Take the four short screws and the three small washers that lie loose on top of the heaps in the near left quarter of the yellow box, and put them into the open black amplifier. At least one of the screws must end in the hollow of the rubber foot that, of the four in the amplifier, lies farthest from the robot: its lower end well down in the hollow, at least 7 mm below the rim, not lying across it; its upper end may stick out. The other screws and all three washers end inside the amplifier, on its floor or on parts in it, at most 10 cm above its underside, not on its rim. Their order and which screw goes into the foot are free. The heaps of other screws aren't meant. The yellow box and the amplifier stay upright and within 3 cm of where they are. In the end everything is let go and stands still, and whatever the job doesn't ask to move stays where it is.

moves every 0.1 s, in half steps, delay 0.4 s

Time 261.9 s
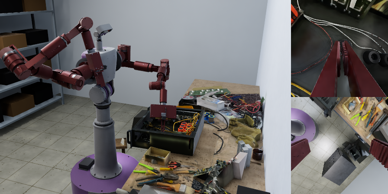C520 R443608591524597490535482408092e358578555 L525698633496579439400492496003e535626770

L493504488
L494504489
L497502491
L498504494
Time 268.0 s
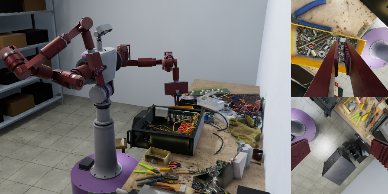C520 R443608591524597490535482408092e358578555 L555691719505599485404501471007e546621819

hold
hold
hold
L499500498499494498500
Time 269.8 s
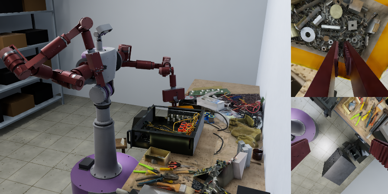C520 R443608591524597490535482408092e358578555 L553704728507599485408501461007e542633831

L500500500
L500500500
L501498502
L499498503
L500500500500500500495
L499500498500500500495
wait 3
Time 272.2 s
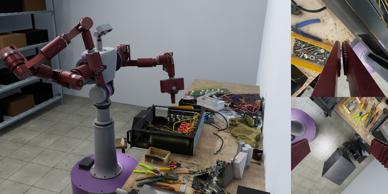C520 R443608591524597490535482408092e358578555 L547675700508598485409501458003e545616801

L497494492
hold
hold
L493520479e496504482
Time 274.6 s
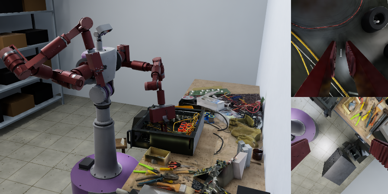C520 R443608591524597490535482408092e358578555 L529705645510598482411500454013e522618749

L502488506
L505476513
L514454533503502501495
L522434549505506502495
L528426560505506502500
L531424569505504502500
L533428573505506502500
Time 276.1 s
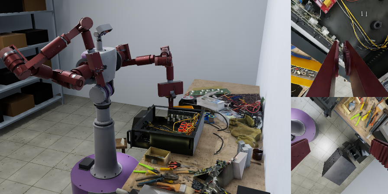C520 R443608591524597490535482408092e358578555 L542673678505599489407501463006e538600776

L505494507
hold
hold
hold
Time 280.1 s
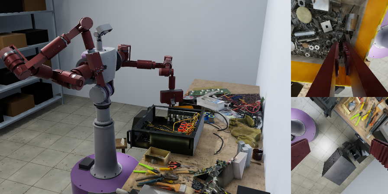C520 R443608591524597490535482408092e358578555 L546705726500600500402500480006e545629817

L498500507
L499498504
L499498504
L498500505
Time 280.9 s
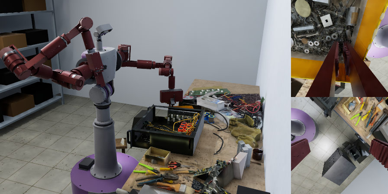C520 R443608591524597490535482408092e358578555 L546705728500600500402500480006e545629818

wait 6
L499500498
L497500497
L497498497
hold
hold
hold
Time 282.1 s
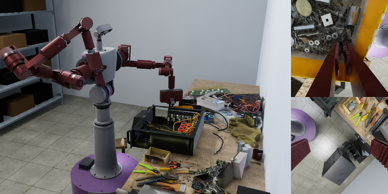C520 R443608591524597490535482408092e358578555 L546704728501600500402501480006e545629819

hold
L499500498
L499500496
L501500496
L501500496
L501500496
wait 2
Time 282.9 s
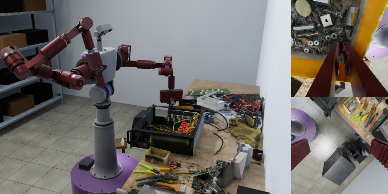C520 R443608591524597490535482408092e358578555 L546704728501600500402501479006e545629819

hold
hold
L497500499
L496500499
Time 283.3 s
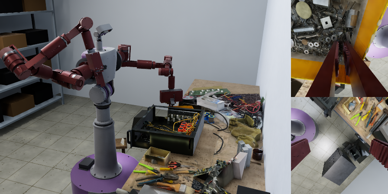C520 R443608591524597490535482408092e358578555 L546704727501600500402501479006e545629818

hold
L498500501
L499500503
L499500504
L499500504
L500500500
L500500500
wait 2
L501500502
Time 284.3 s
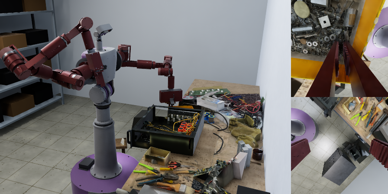C520 R443608591524597490535482408092e358578555 L545704728501600500402501480006e545629818

L501500504
L501500504
L501500504
L502500506
L500500506
L499500504
L501500504
L499500504
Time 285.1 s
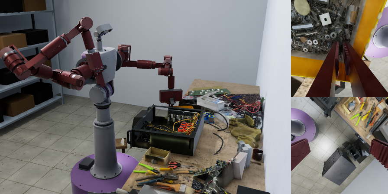C520 R443608591524597490535482408092e358578555 L546704728501600500402501479006e545629819

hold
hold
hold
hold
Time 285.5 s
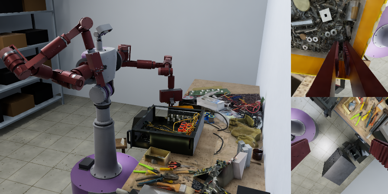C520 R443608591524597490535482408092e358578555 L546704729501600500402501479006e545629820

L500504500
L500508500
L503506501500500500495
L501502502500500500495
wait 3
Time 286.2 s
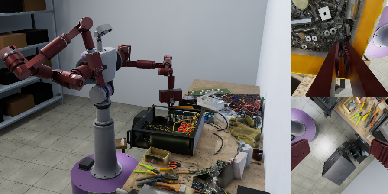C520 R443608591524597490535482408092e358578555 L545705730501600500402501479004e545629820

L501492497500500500506
L502484495
L504466482497492499500
L504450471495486498500
L503436450492486496500
L502428434492486496500
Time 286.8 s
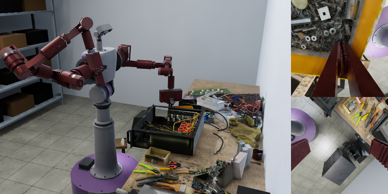C520 R443608591524597490535482408092e358578555 L545704730500600500402500479003e545629820

L498428424492486496500
L495432421492484496500
L494434419492484496500
L494436417493486498500
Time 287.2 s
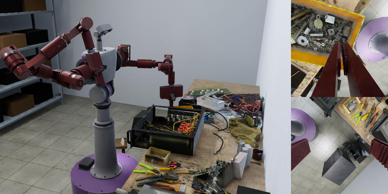C520 R443608591524597490535482408092e358578555 L546695724502600497404501471003e546625816

L494438417493486498500
L493440415494486496500
L491450429494486496500
L493460441492484496500
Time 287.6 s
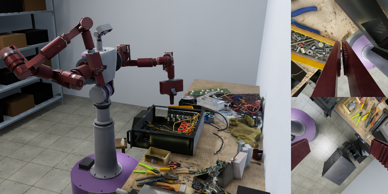C520 R443608591524597490535482408092e358578555 L546680707505599491409501459003e546617803

L497480469495492498500
L497494492
hold
hold
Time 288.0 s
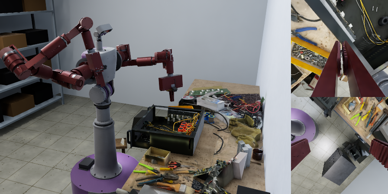C520 R443608591524597490535482408092e358578555 L544667689509599487415501447003e543609788

hold
L496520478e496506482
L485570423496502501500e481518441
L469622367494506500500e461534399
L452652339490510495500e441546372
L445648337486512490500e429550375
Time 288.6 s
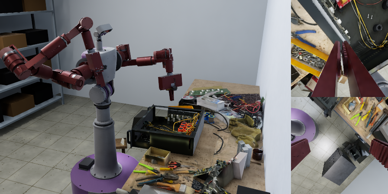C520 R443608591524597490535482408092e358578555 L543665686510598486416500445003e542607785

L449618363488512490500e428544394
L462568414493508492500e448528434
L482526468497504497500e479510476
L496504495
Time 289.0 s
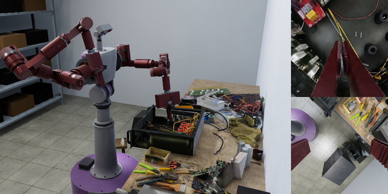C520 R443608591524597490535482408092e358578555 L537692656511597478414499449003e533614765

hold
hold
hold
L500504500
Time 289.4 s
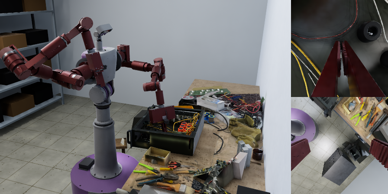C520 R443608591524597490535482408092e358578555 L530705641514595473411500454003e524620751

L501508502
L500506500500500500514
L500502500500500500509
hold
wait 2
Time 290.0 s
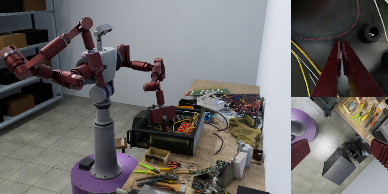C520 R443608591524597490535482408092e358578555 L531705641514595473411500454007e524620752

hold
hold
L505488507
L505476513
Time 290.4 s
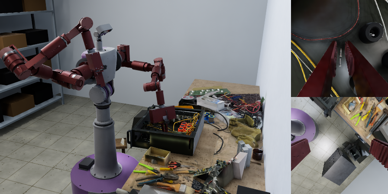C520 R443608591524597490535482408092e358578555 L531705641514595473411500454012e524619752

L513454536503490503500
L520434555506478506500
L526426567508476505500
L529424575508476505500
L530428578507476508500
L529430581507478508500
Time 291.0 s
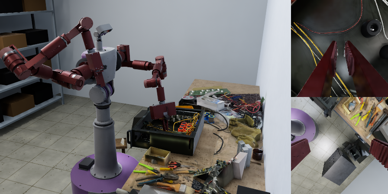C520 R443608591524597490535482408092e358578555 L532698647514596475414500450012e527616756

L532432582506476506500
L532434584506476506500
L531436587509476507500
L531438585509476507500
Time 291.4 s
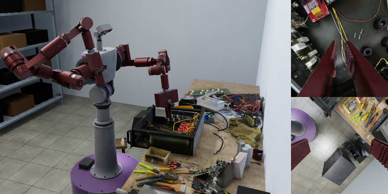C520 R443608591524597490535482408092e358578555 L538683663512598484424499435012e533606766

L526448571506476506500
L521458558506476506500
L511478530504488505500
L502494506
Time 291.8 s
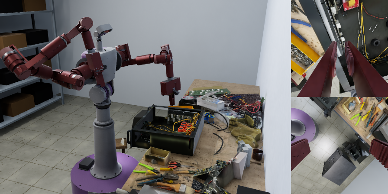C520 R443608591524597490535482408092e358578555 L544669682509599492438500422012e538598777

hold
hold
hold
L505512509500496500500e505508509
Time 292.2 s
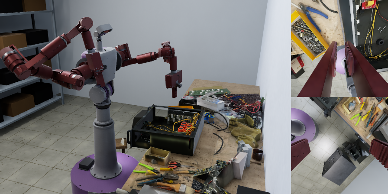C520 R443608591524597490535482408092e358578555 L548662692507600497449501414012e540595784

L517542534501484502500e516534533
L526578567500470506500e527566563
L528608594500460506500e530588589
L521624611502454506500e525602604
L509626618503454508500e512604609
L499612609502460506500e501592602
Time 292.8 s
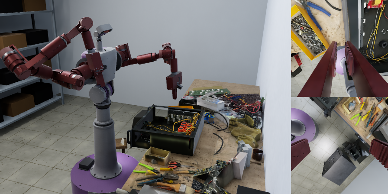C520 R443608591524597490535482408092e358578555 L550668696505600497456500410012e542600789

L493588587501468504500e493570581
L493554556501480504500e493542551
L496520523501492502500e496516518
L499504504
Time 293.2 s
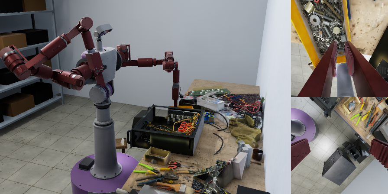C520 R443608591524597490535482408092e358578555 L554693719502600500489500401012e546619809

hold
hold
hold
L501500497
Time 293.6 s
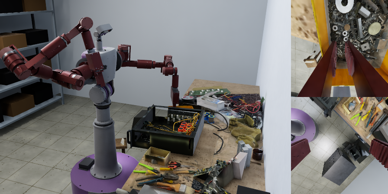C520 R443608591524597490535482408092e358578555 L552703730500600501502501400012e545628820

L501500496
L501500496
L500500494
L500500494
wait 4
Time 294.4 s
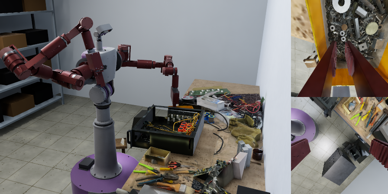C520 R443608591524597490535482408092e358578555 L552703729500600500502500400012e545628819

hold
L500502500
L502504499
L502504499
L499502498
L497504499
L500506500
L500506500
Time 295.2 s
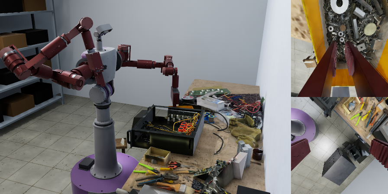C520 R443608591524597490535482408092e358578555 L552703728500600500502500400012e545628818

L500504500
L500506500
L500506500
L500506500
L500506500
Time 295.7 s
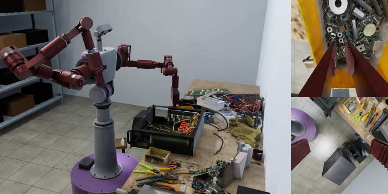C520 R443608591524597490535482408092e358578555 L553704728500600500502500400012e545628818

L500500500
L500500500
hold
hold
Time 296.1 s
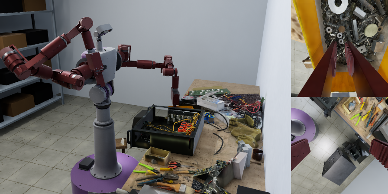C520 R443608591524597490535482408092e358578555 L553705728500600500502500400012e545628818

L502500499
L504500501
L504500501
L504500501
L506500500
L504498501
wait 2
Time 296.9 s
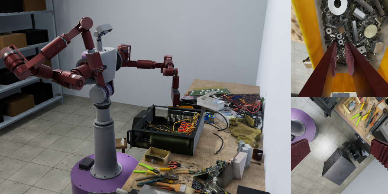C520 R443608591524597490535482408092e358578555 L553705728500600500501500400011e545628818

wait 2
L500504500
L500506500
L502504499500500500495
L500502500500500500495
L500502500500500500495
L500502500500500500495
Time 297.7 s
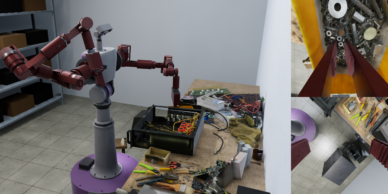C520 R443608591524597490535482408092e358578555 L554705728500600500502500400011e545628818

L498502501500500500495
L500502500500500500506
hold
L500492500
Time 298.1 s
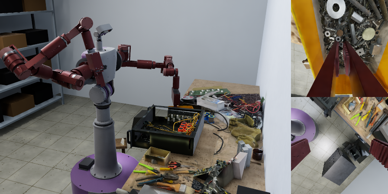C520 R443608591524597490535482408092e358578555 L554705727500600500501500400005e545628818

L499484498
L497464486501506497500
L494448477500512494500
L490434455497516492500
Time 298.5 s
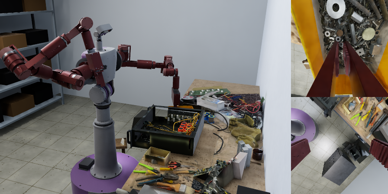C520 R443608591524597490535482408092e358578555 L554705727500600500501500400006e545629818

L486426437497516492500
L483428430499516492500
L482432426499516492500
L480434422499514492500
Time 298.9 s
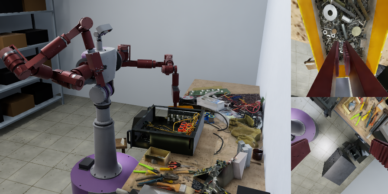C520 R443608591524597490535482408092e358578555 L553697724503600500496500400006e546624814

L482436419499514492500
L479440418497516492500
L479442418497516492500
L482450432499516492500
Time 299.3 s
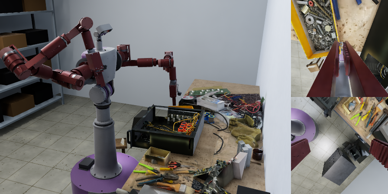C520 R443608591524597490535482408092e358578555 L550682709509600498484499401005e545615800

L484460444499516492500
L492480471501508496500
L497496492
hold
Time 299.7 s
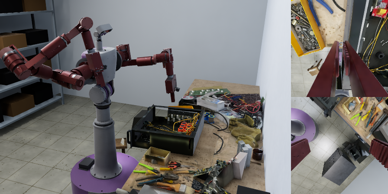C520 R443608591524597490535482408092e358578555 L546669692514599495473499404005e542607785

hold
hold
L494526477500504500500e493510481
L475588420501514502500e473534431
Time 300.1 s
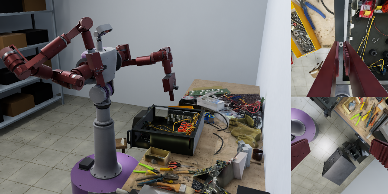C520 R443608591524597490535482408092e358578555 L544665686517598495468500405006e540603779

L452652366501522502500e445558384
L434676347499528498500e421572365
L429652362498530494500e415566382
L447594411496520495500e439544424
L473536465499508496500e475518473
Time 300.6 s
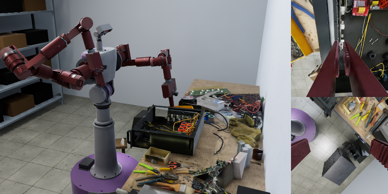C520 R443608591524597490535482408092e358578555 L542678674516598494462500408006e535608770

L496506495
hold
hold
hold
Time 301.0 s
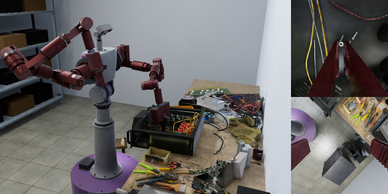C520 R443608591524597490535482408092e358578555 L529705650517598489446500416006e522619749

L500504500
L500508500
L500506500498500501514
L500502500500500500506
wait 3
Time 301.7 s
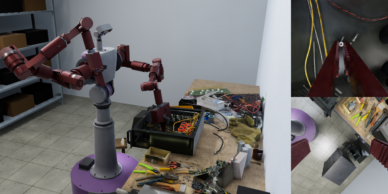C520 R443608591524597490535482408092e358578555 L529705650518598489446501416010e521620748

hold
hold
L502488506
L504478511
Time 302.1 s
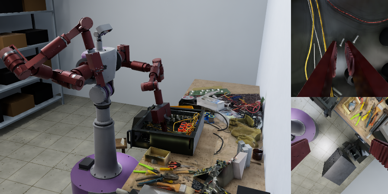C520 R443608591524597490535482408092e358578555 L530705650518598489446501416012e521620748

L515454529501494504500
L522434543502486506500
L528428554502486506500
L528426560502486506500
L532428565501486504500
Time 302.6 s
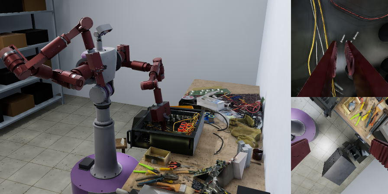C520 R443608591524597490535482408092e358578555 L530702652517598490446501416012e523618750

L533430567501486504500
L533432569502486506500
L533432569502486506500
L534434571502484506500
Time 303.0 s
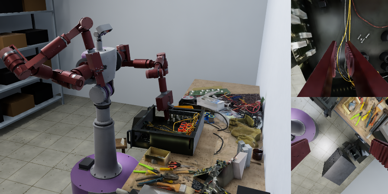C520 R443608591524597490535482408092e358578555 L536687664514599493456500410012e530610760

L534436571502486506500
L528448560502486506500
L523458547502486506500
L513478525501492502500
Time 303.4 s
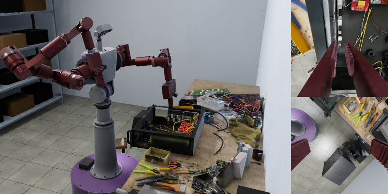C520 R443608591524597490535482408092e358578555 L542674677511599496464500407012e536604771

L504494505
hold
hold
hold
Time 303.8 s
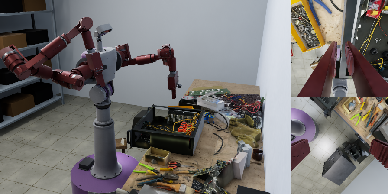C520 R443608591524597490535482408092e358578555 L548662691507600499475500403012e540599781

L511524519501494502500e509518518
L536584570499480504500e530562570
L548648627499466509500e539608626
L535680662502460510500e527628658
L508668657503464509500e505616649
L493610609502478506500e494576602
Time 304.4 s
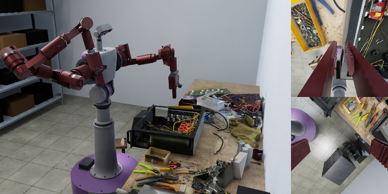C520 R443608591524597490535482408092e358578555 L550666695507600498480500402012e541602787

L495544546501490502500e495530544
L500508506
hold
hold
